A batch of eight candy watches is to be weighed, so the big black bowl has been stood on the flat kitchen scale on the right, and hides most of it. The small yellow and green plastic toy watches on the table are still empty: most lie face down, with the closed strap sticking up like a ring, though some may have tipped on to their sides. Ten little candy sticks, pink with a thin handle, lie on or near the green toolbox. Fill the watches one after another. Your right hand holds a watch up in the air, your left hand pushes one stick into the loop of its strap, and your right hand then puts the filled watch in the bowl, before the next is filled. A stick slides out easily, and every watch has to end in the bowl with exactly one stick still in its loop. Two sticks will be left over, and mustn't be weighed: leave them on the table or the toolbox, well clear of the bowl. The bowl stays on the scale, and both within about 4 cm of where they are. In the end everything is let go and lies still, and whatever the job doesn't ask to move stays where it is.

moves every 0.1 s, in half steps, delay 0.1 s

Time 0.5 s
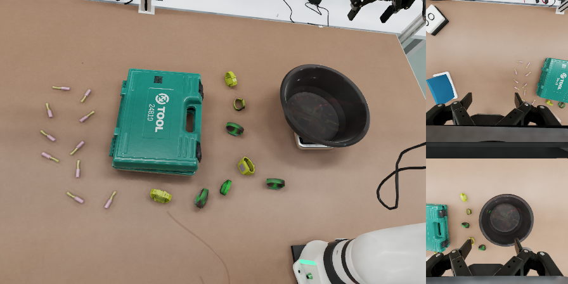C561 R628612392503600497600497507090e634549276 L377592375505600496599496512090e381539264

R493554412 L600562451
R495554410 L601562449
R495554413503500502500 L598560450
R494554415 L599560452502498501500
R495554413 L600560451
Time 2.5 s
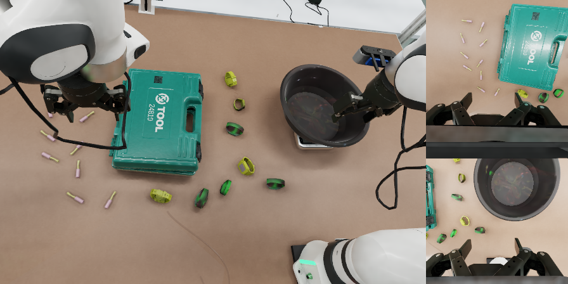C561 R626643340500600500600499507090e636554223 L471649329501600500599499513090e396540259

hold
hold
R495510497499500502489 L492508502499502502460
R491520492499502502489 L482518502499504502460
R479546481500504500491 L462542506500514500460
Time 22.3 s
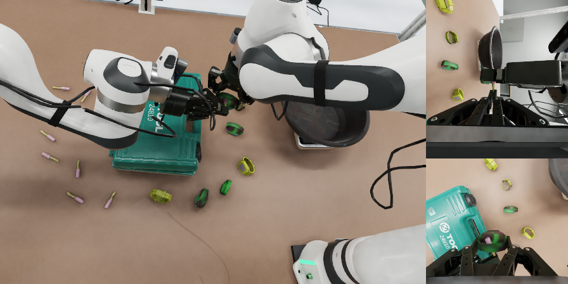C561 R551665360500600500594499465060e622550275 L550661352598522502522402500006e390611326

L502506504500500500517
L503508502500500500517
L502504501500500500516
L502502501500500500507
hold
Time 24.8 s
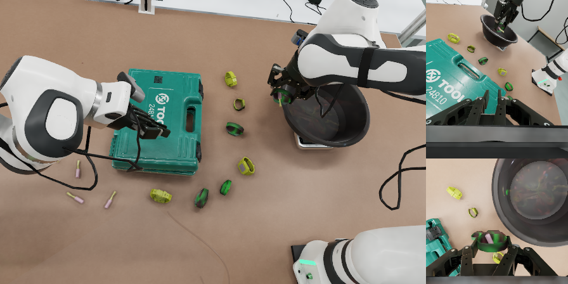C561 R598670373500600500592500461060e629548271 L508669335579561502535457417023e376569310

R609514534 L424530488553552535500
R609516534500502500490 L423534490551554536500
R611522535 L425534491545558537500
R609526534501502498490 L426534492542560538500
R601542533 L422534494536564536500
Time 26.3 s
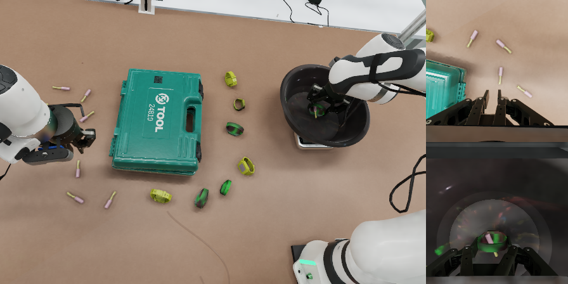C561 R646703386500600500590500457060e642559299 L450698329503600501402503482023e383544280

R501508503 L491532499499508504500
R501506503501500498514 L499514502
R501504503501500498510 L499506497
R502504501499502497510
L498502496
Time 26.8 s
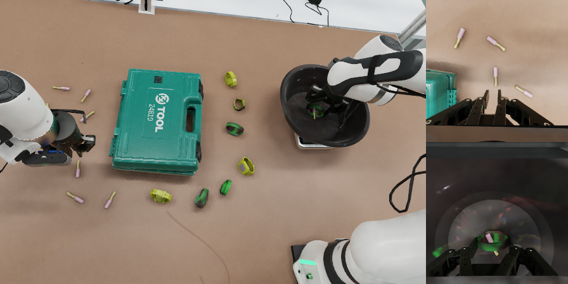C561 R646704386500600500590500457068e642559299 L448703329501600501401501488023e383547286

L498502496
L498502496
hold
hold
hold
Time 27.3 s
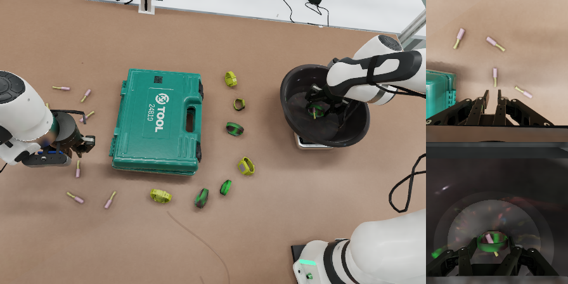C561 R646704386501600500590499457070e641559299 L448703329500600500401500488023e383547286

R500486500
R500470500
R497434498
R492410494
R458404487499498502508
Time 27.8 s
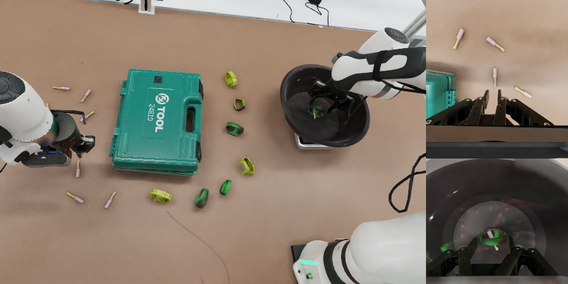C561 R646695386501600500590499457070e640557294 L448703329500600500401500488023e383547286

R429416477499498502508
R396442469501498503507
R386458463
R378476460500498500500
R377482462
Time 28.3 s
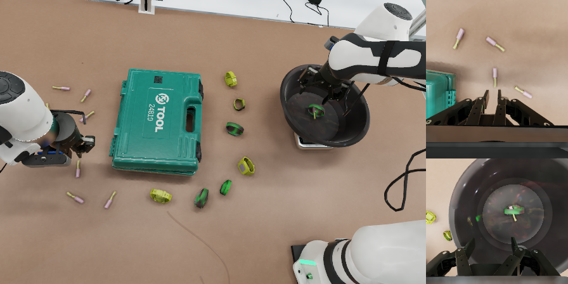C561 R623678380500600500591500459078e634550279 L448703329500600500401500488023e383547286

R378488463500498500500
R381488462500496500500
R379498461
R377504465500498500500
R385530467
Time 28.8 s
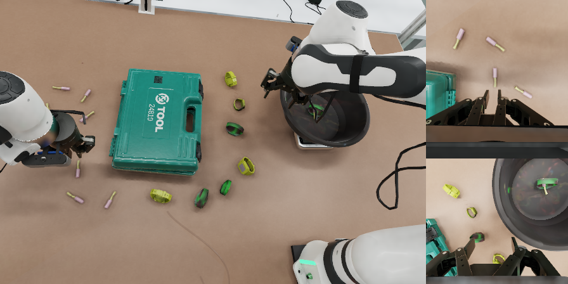C561 R591675370501600500592499461078e628549275 L448703329500600500401500488023e383547286

R392548472502498501500
R422574480
R447582489
R482566498
R492542502
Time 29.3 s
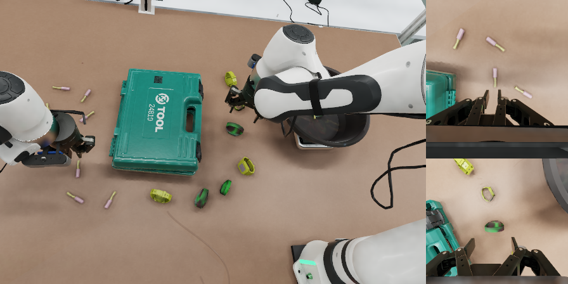C561 R569691364500600500593500463078e623553285 L448703329500600500401500488023e383547286

R501510503
hold
hold
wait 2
R498518499500496500500 L496518499500498500500
R497536501500494500500 L492538497
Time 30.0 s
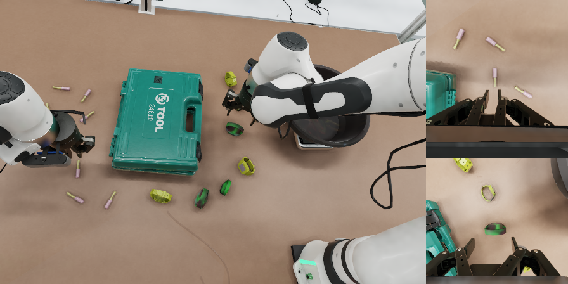C561 R569694364501600500593500463078e622555290 L447704329500600501401500488023e383548287

R499560502 L498552496498498499500
R499566504500498500500 L502552501
R499556504 L501538506
R498542503 L503526502
R499524502 L502514504
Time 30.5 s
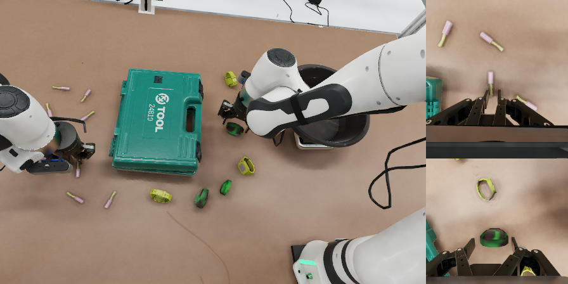C561 R569709364500600500594500466078e621560299 L446714328501600500401501487023e385554296

R500500500 L500500500
R500500500 L500500500
L497490498
R501506496 L498490499
R500506500 L500492500
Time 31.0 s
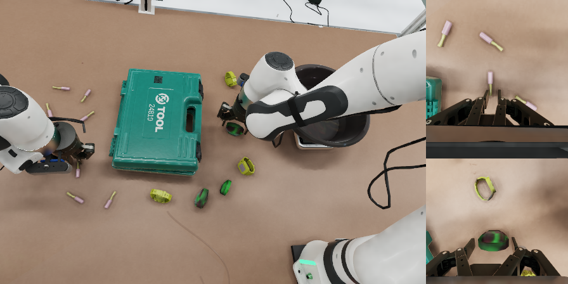C561 R569711364501600500594499466078e620561301 L446713328501600500401501487023e385554296

R502510501
R502508501502500501460 L501502498500500500476
R502504501502500501460 L500502500500500500476
R501498498500500500460 L500502500500500500480
R501498498500500500460 L502500501500500500491
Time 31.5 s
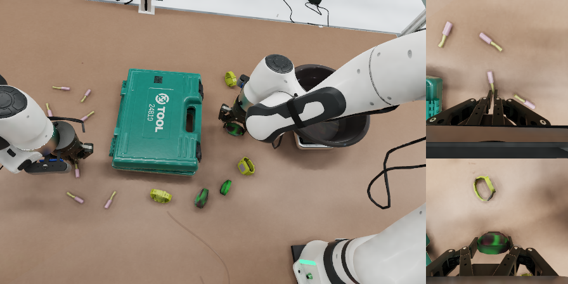C561 R569712364500600501594500466064e620562302 L446713328501600500401501487005e385553295

R501498498500500500460
R500498500500500500460
R500498500500500500460
L500502500499500502523
L500502500499500502523
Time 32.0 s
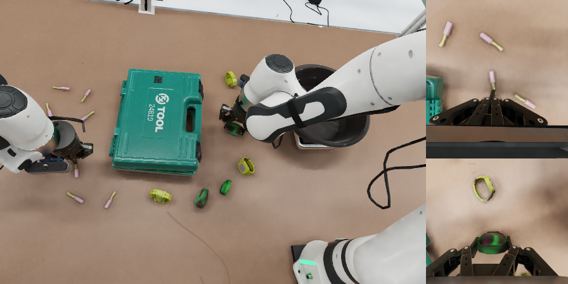C561 R569712364500600501594500466062e620562302 L446713328501600501401501487001e385553295

L498498499498500499520
L502492501499500497510
L499476502
L498460499
L496448499
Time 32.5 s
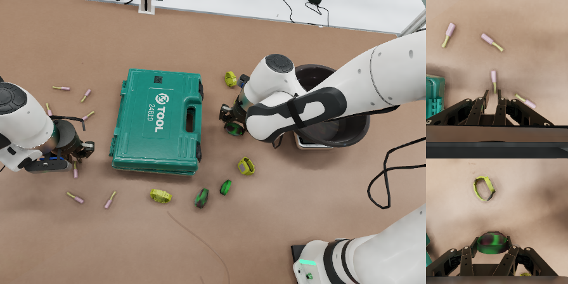C561 R569712364500600501594500466062e620562302 L446711328501600499401501487023e383552293

L495448497
L497460498
L497470498
L497484498
L496494499
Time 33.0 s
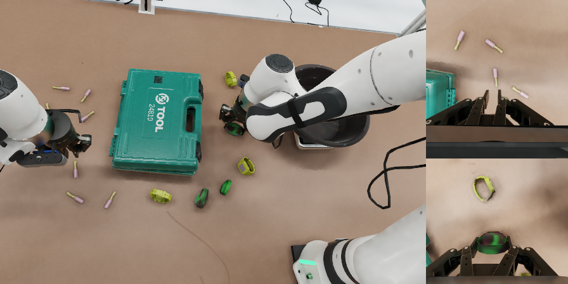C561 R569712364500600501594500466062e620562302 L446701328501600500401501487023e382546282

hold
hold
hold
L494518501501492503500
L493536500501484503500
L501550498500488500500
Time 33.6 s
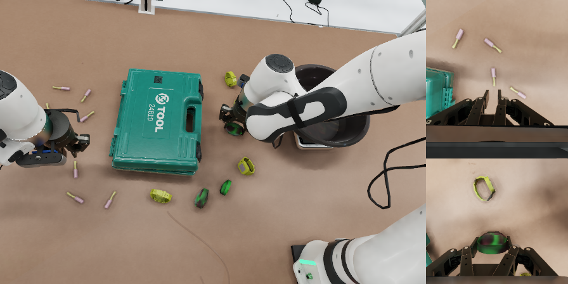C561 R569712364500600501594500466062e620562302 L445703328500600500402500482023e383546283

L501550503500492500500
L497538508
L502524504
L503512502
L502510501
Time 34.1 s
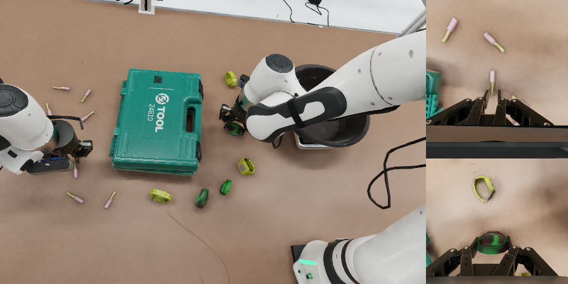C561 R569712364500600501594500466062e620562302 L445712328499600499403499477023e385552293

L502506501501500498477
L502502501501500498477
L502498501500500500480
L502498501500500500491
L502498501500500500494
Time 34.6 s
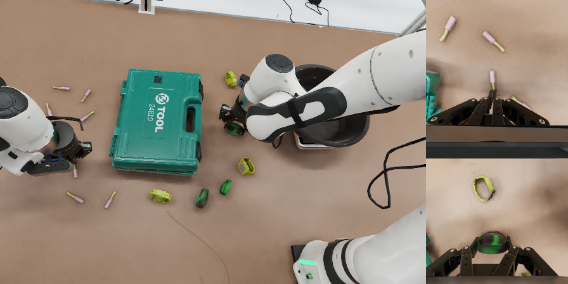C561 R569712364500600501594500466062e620562302 L445713328500600499403499477006e385553294

L499500502500500500494
L500500500500500500494
R500490500 L500486500
R500482500 L500472500
R501456498 L504446501501494498494
R499438497 L514430497501488496494
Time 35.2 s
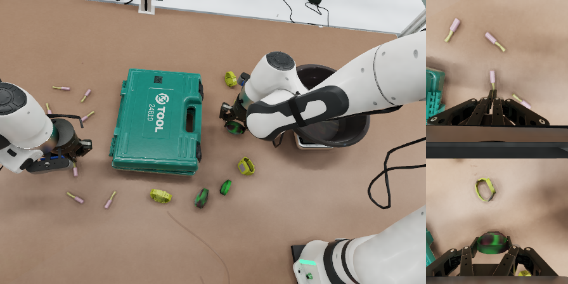C561 R569709365500600501594500466062e620560299 L445709328500600500403500476006e385551290

R493412496 L538420494498468484494
R486402493 L555418493495450478494
R474400488 L579420492490434467494
R467402488 L599418496485416461494e476488475
R456410487 L616418495476402453494
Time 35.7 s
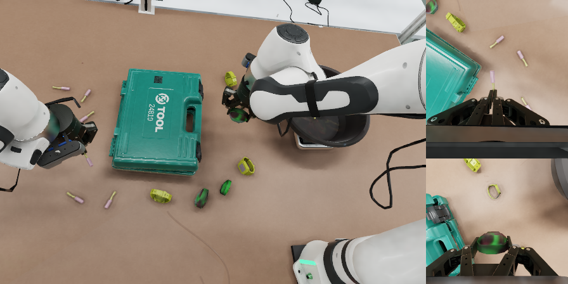C561 R565686363500600501594500466062e623552284 L458691328518598500421514441006e383543276

R449414486499502502490 L616430491470408451494
R449432486 L600448494464420457494
R456446487 L593456497460424459494
R471468493 L594456500453428459494
R482480495 L594460500449430457494
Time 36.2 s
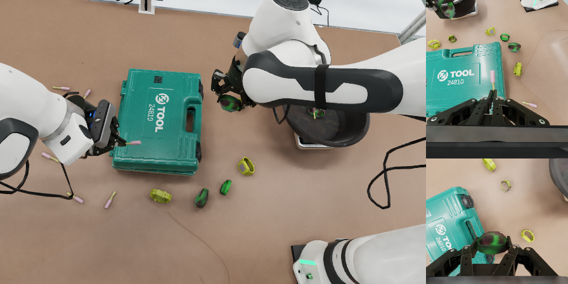C561 R552667360499600501594501465062e622550275 L486674328556583501496504400006e378548285

R496494499 L593462504442436457494
L595466505438440456494
L600466511433446456494
L603468511430448457494
L613474514427456459494
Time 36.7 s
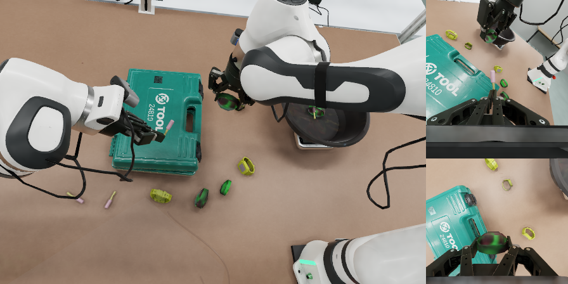C561 R551665359499600500594501465062e622549274 L511664329583555501539442429006e373570310

L618474521425462458494
L620482529430470461494
L616492531437476465494
L604498528455486477494
L591500529472492484494
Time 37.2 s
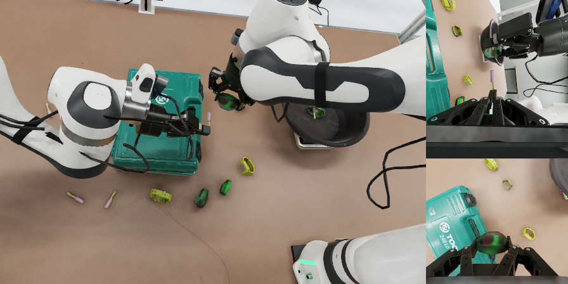C561 R551665360499600500594501465062e622549274 L540660335597525502525404491006e379611327

L559502520487498494494
L538508515
L516506505
L504502501
L501502496
